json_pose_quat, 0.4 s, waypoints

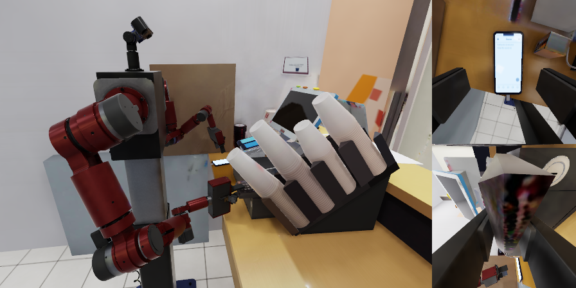R 409 -156 115, 93 36 0, 0 0 -100, 24. L 403 370 103, 30 7 -95, 25 -97 1, 78. Camera 201 -916 610, 13 93 -34, 99 -13 0
{"right": {"position": [0.409, -0.156, 0.115], "rotation": [0.584, -0.584, 0.398, -0.401], "gripper": 0.024}, "left": {"position": [0.403, 0.370, 0.103], "rotation": [0.016, -0.980, -0.125, -0.157], "gripper": 0.078}}

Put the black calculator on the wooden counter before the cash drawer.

{"right": {"position": [0.401, -0.156, 0.127], "gripper": 0.000}, "left": {"rotation": [0.016, -0.979, -0.126, -0.157]}}
